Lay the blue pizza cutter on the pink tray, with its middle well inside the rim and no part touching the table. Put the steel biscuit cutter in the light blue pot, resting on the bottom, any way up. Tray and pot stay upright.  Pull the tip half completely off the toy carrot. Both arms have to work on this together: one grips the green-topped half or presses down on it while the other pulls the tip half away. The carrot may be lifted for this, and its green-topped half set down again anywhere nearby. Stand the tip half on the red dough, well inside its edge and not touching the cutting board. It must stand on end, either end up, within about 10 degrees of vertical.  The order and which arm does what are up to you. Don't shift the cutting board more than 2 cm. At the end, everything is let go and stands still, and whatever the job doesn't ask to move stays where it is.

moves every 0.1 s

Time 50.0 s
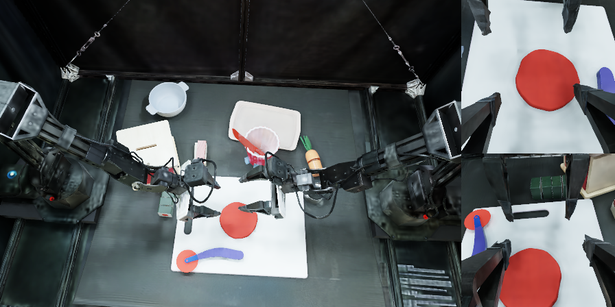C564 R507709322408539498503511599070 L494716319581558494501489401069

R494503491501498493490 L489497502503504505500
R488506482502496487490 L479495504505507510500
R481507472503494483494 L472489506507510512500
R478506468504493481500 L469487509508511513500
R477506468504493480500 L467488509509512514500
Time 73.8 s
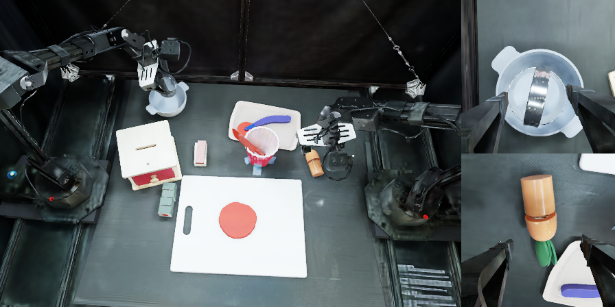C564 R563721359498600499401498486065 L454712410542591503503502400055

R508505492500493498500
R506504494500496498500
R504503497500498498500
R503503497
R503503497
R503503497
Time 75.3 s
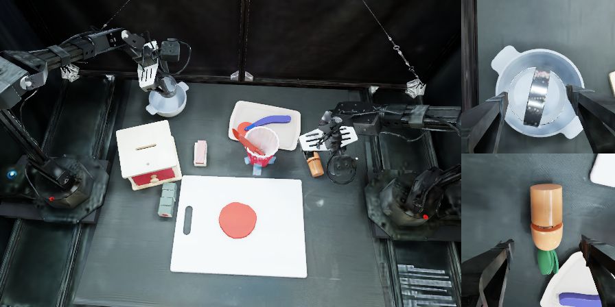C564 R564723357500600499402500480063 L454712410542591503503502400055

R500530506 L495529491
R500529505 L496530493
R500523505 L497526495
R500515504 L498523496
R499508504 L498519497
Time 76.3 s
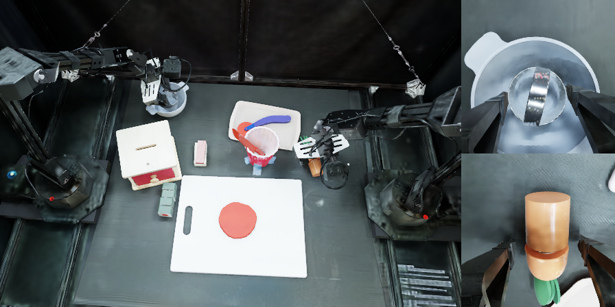C564 R564736358501600498403501477060 L453728408542591503503502400055

R498499504 L500509499
R498499505 L501508500
R498499505 L501505500
R498498504 L501502500
R499499502
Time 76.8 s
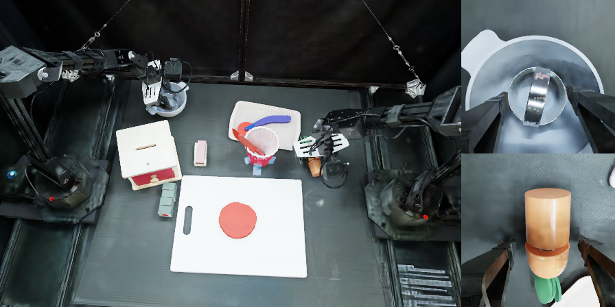C564 R563736359501600499402501478060 L453730408542591503504501400055

hold
hold
hold
hold
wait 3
R500499500500499501460 L499501499500500500514
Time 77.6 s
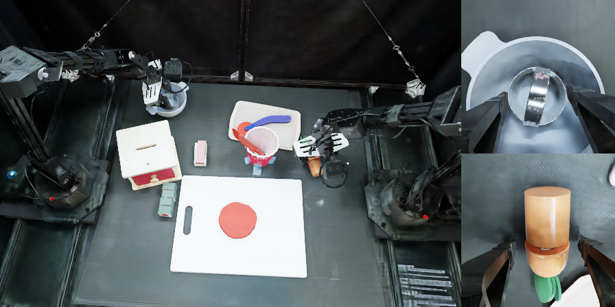C564 R563736359501600499402500478054 L453730408542591503503502400055

R499499500500499501460 L500501499500500500509
R500499500500499501460 L500488500500500500507
R500500499500500500461 L499475500
R500487499501501500461 L501462500
R499475499501502501461 L503454500
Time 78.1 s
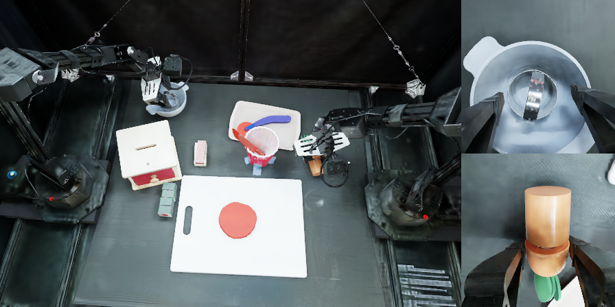C564 R564734360500600499402500478039 L453724407541591501502500400063

R494467498502507504490 L509455495504500499500
R490465497503513507490 L514458490505501499500
R487470495504517509490 L521464484505501499500
R486477493503518510490 L524468482506501498500
R485483493502518511490 L527472480506501498500
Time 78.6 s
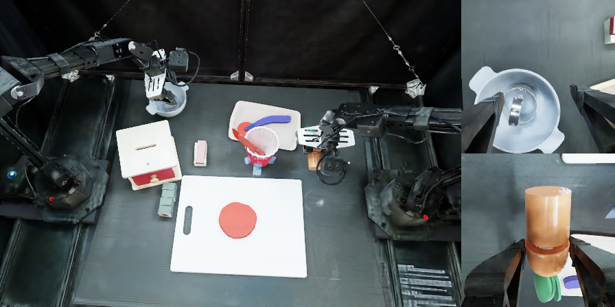C564 R560720359489599505401489502039 L461710400542591505501505400063

R486486493502518511490 L528475479506501497500
R488488492501518511490 L529478478506501496500
R488489491500517512490 L528478479507500495500
R488489492499517512490 L528480478506500495500
R489490492498517512490 L527481477505500495500
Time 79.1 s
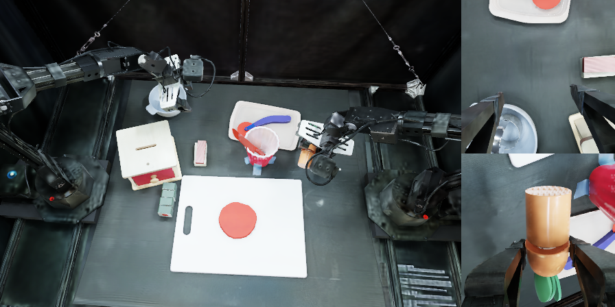C564 R555714357474596512409471531039 L474702389547588510500512401063

R488490491497518512490 L527483476504500494500
R487489491496518513490 L527482476504500493500
R487489491496517513490 L527482478504500492500
R488490492495516513490 L528481477503500492500
R487489492494516513490 L528480478503499491500
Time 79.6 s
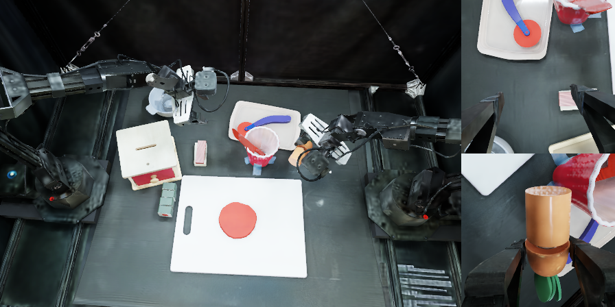C564 R550708355459590517430457557039 L486697376554583512500515401063

R488490492494516513490 L529478478503499490500
R488490491493516513490 L531476479503499489500
R487490491492515514490 L531476479502499489500
R487489492492515514490 L531476479501499489500
R487489492491515514490 L531477478501500489500
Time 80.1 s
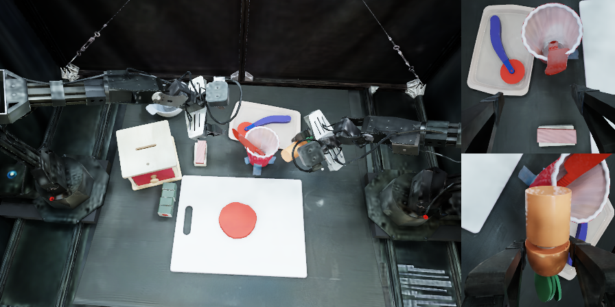C564 R545703353446581520458452577039 L498690364565575513502515401063

R487489492491514514490 L531479478500500489500
R487489492490513514490 L531481479499499488500
R487489492489513514490 L532481479498499488500
R488489492489513514490 L532479478498499488500
R491494494493508509490 L521484487499499492500
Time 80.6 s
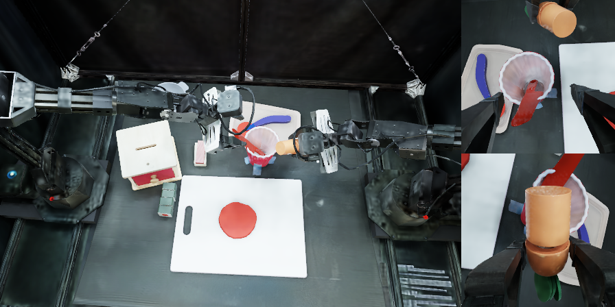C564 R541697351434572522486459590039 L510684353575565510505510401063

R491494494493506508490 L519485488499500492500
R492495494492506509490 L519485490499500492500
R492494494492507509490 L520485490498499492500
R494496495494505506490 L514488492499500494500
R493497495495504506490 L512489494499500494500
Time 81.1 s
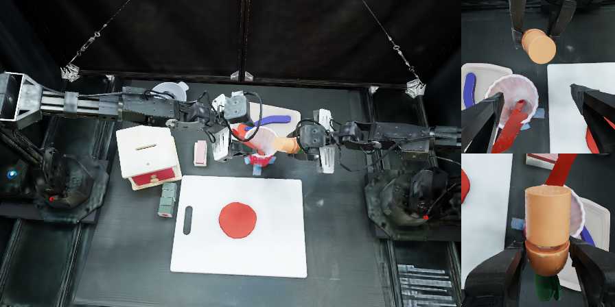C564 R539695351429566523499466594039 L517681347580559508505507400063

R493497495494504506490 L512488496499499494500
R493496494494504506490 L512488496499499495500
R494496495495504505490 L510489495499500495500
R495497495495503505490 L509490497499499496500
R495499495497501504490 L507490499499499496500
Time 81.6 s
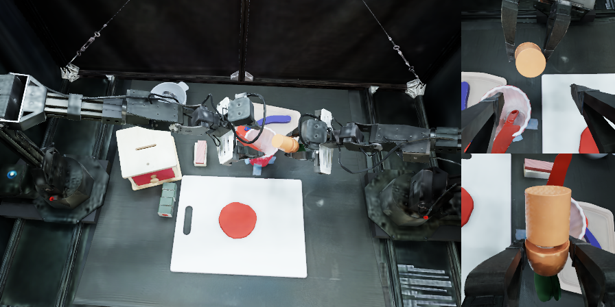C564 R537693350425562523508474596039 L520680344583556507506504400063

R495498495496502505490 L505491501500500497500
R494497495494504506490 L503492502
R493495495493504507490 L502493503
R494497495496502504490 L502493504
R496500496 L502493504
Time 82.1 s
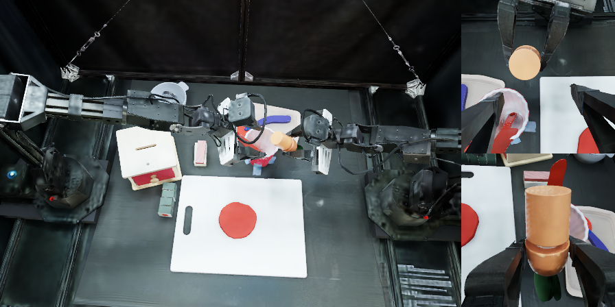C564 R536691349422558524515481597039 L521679344583555506505503400063

R497501496 L502494503
R497501496 L501496503
R497501497 L500497502
R497501496 L499498502
R498501497 L499498502
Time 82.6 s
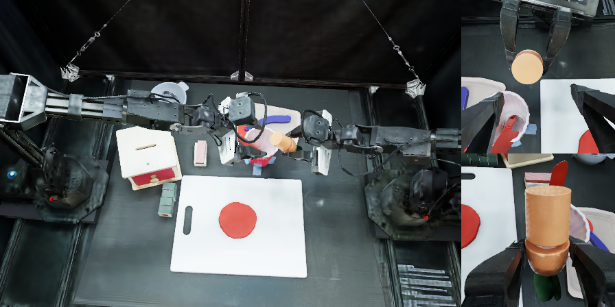C564 R535691349422557523515481597039 L521678344584554506505504400063

R499501499 L499498502
L499498502
hold
hold
hold
hold
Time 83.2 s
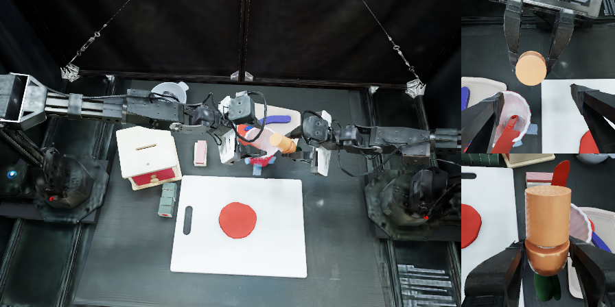C564 R535691348422558523515481597039 L521678344584554507505504400063

hold
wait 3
L507505501500499500495
L513509503499498500495
L520515505
L524520505
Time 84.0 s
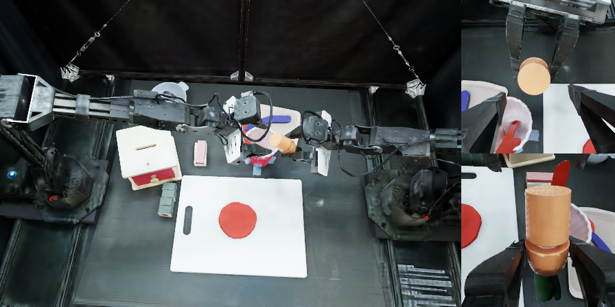C564 R535691348422558523514481597039 L525679345584554508507504400059

L523520504
L522519505
L517514503
L512512502
L507508502
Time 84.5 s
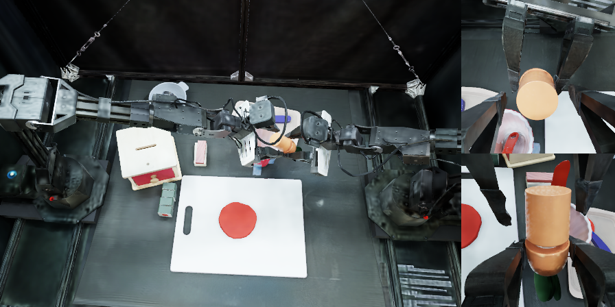C564 R535691348422558523514481597039 L532684346584554508507503400059

L505507501
L503506501
L502505501
L502505501
L502505501
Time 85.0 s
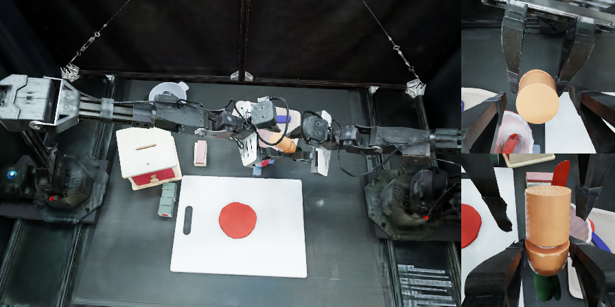C564 R535691348422558523514481597039 L533685346584554508507503400059

L501503501499499500460
L501502501499499500460
L500502500500500500460
L500501501500500500464
L500501501500500500464
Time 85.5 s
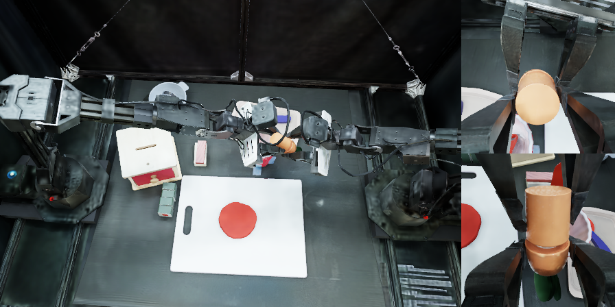C564 R535692348422558523514481597039 L533686346584554508507503400036

L500500501500500500464
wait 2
L497497500
L495494500
L491489499
L487484499
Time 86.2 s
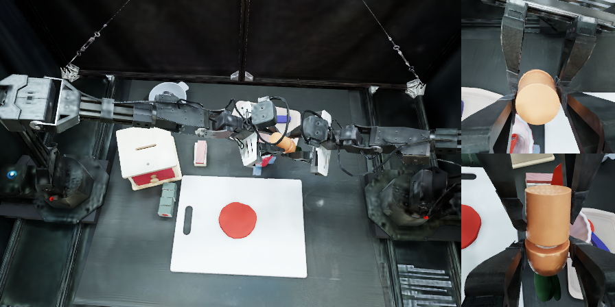C564 R535691348421557523515481597039 L533685346584554508507503400036

L484481498
R502503499 L483480498
R502504499 L488487499
R501503499 L492494498
R502503500 L494498498
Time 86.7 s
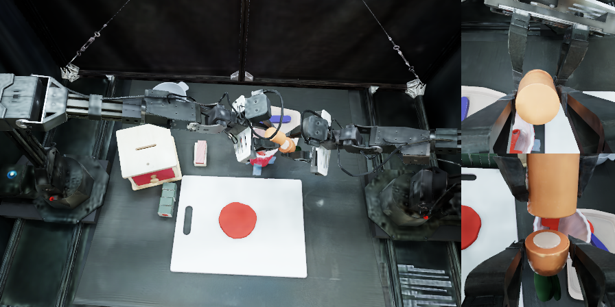C564 R535691348421557523514481597039 L530679346584554508508503400036

R501502500 L495498498
L495498498
L495498498
L496499498
L498500498
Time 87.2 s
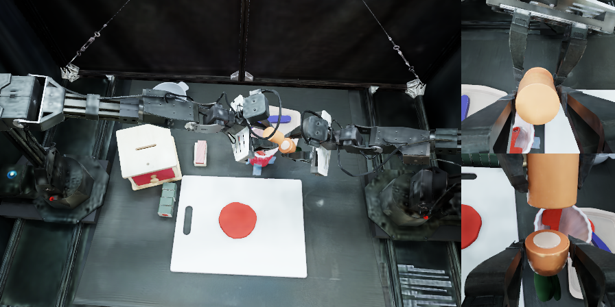C564 R535691348421558523514481597039 L528679346584554508508503400036

L499500498
hold
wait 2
R505506502503498495490 L496508492499501504490
R511511504505496489490 L492517484497501508490
R515516506507494485490 L489523476497502511490
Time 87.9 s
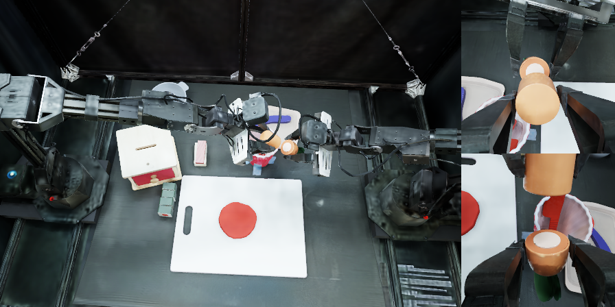C564 R537695348426563522508476597039 L526682344581559507508501400036

R517516509507493483490 L488526472497504512490
R516514509507493483490 L487529471498504513490
R515512509506493483490 L487531473498503513490
R515513509506491483490 L487533473498503514490
R515513509505491483490 L487536473498504515490
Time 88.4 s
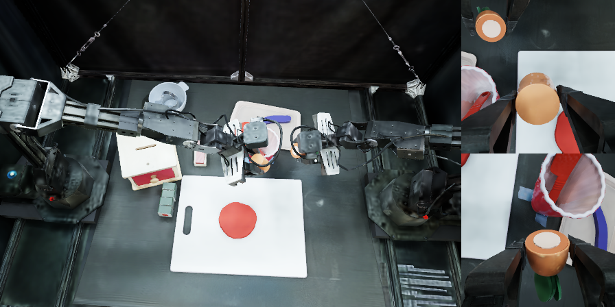C564 R546703351443580520486467593039 L520692333569572501503499400036

R516513510504491483490 L487537472499504515490
R516513509503491484490 L488536473499503514490
R516514509502490484490 L487535472500503514490
R516515509501490483490 L487534472500504514490
R517514509500489483490 L488534473501504514490
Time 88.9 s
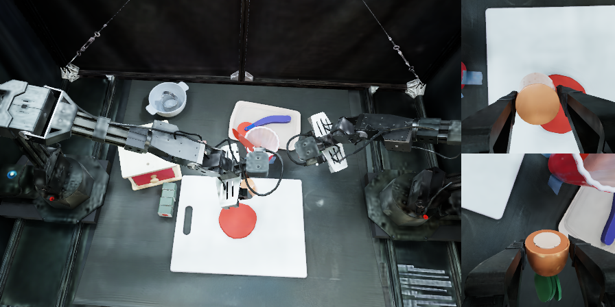C564 R554711354464592514462471588039 L513706322553585498499499400036

R517514509500489484490 L489533474501503514490
R517515509498489484490 L489532475501503513490
R517515510497489484490 L487532476501503512490
R520517509496489484490 L490534479502503510490
R522519507495489484490 L492536482502503508490
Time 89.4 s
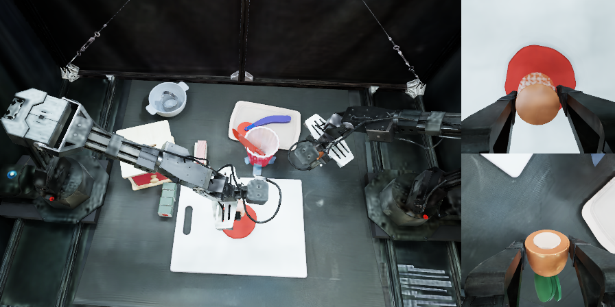C564 R562720357487599505440488579039 L506719312537593499495501400036

R518522506495490487490 L495535488501502505490
R513522505496493491490 L498532493501501503490
R509519505497495494490 L498528498
R505517503498497496490 L499521499
R503515502 L500515498
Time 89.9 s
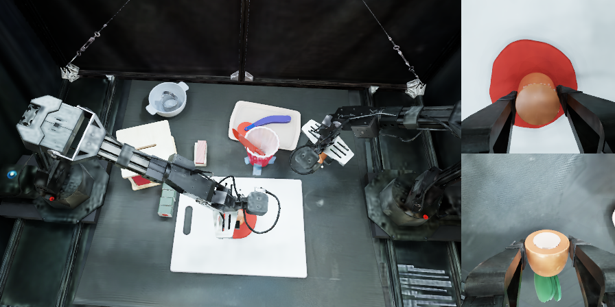C564 R567729358498600499432499573039 L506728310535594499494501400036

R503513501 L501512498
R504511500 L501509498
R504510499 L502508498
R504507500 L503507498
R502506501 L503505498
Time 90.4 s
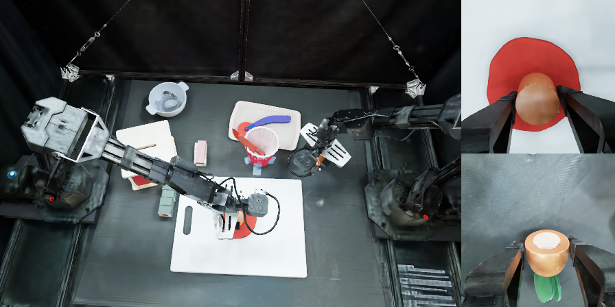C564 R566734358498600499432499573039 L506731310533594499494502400036

R501506501 L503503498
R499506502 L503503498
R500503501 L503503498
L503503498
R499498502 L503502498
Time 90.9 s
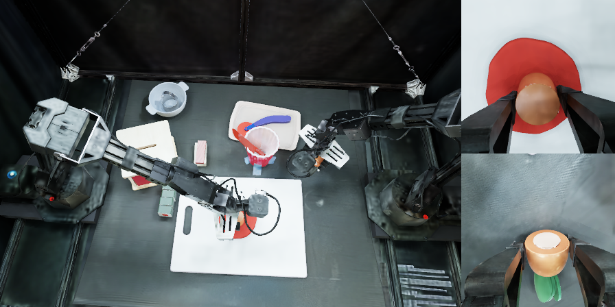C564 R566736359499600499432500573039 L506731310533594499494502400036

R500498502 L502501498
R499498502 L501500498
R499499502
R500498501
hold
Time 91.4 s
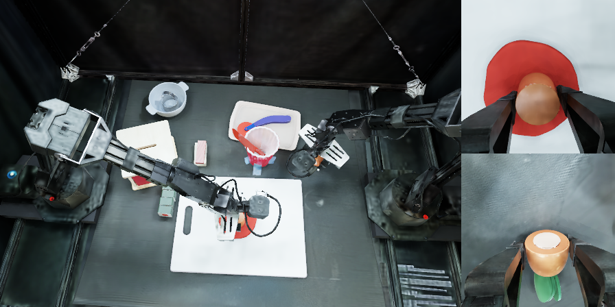C564 R566736359499600499432500573039 L507731310533594499493502400036

hold
hold
hold
R499499500500500501517 L499501500500500500518
R499499501500500500517 L500500500500500500518
R500499501500500500515 L500500500500500500516
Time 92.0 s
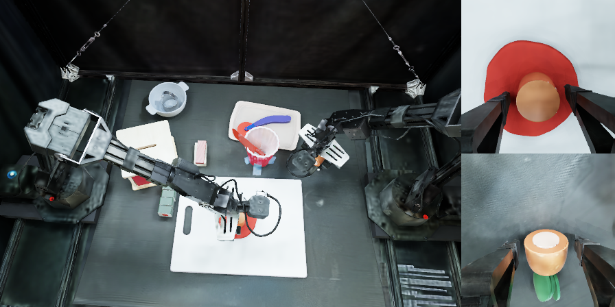C564 R566736359499600499431500573053 L507731310533594499493502400052

R500500500
hold
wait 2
R500489500 L500489500
R500478500 L500477500
R500469500 L501464500
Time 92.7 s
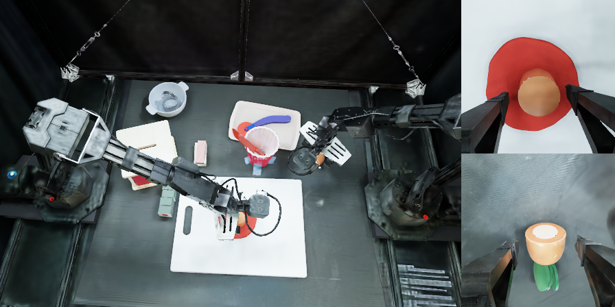C564 R566731359499600499431500573054 L506729310532595500494502400054

R500466500 L503455499
R500465500 L502454499
R500466500 L502454499
R499477500 L501468499
R500490500 L501480499
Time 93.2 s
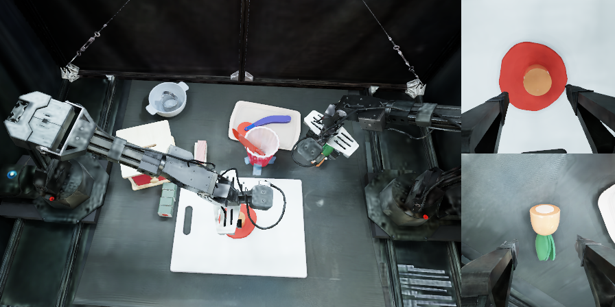C564 R567718359499600499431500573054 L506715310532595500495502400054

R499497500 L501490499
L502491499
R498499501 L502491499
L502491499
L501493499
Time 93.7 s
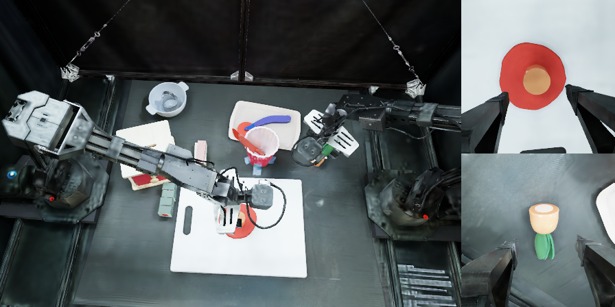C564 R567717359499600499431500573054 L506713310533595500494502400054

L501496499
L500498499
hold
hold
hold
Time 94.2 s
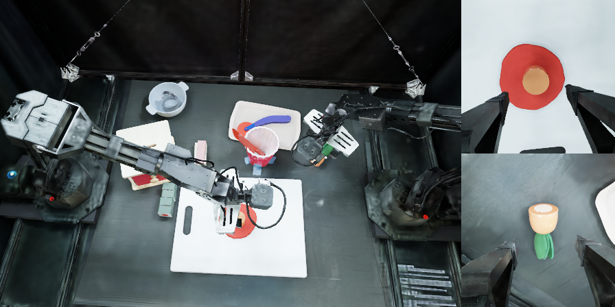C564 R566717359499600499431500573054 L507713310533594500494502400054

hold
hold
hold
hold
hold
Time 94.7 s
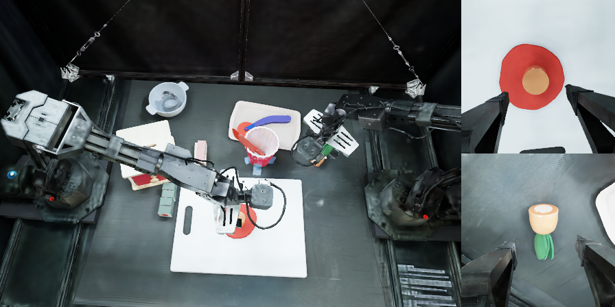C564 R566717359499600499431500573054 L507713310533594500494502400054

hold
hold
hold
hold
hold
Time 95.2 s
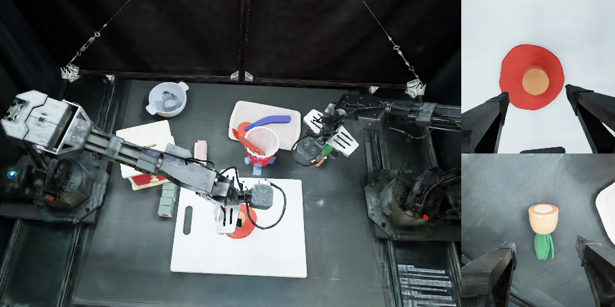C564 R566717359499600499431500573054 L507712310533594500493502400054

done
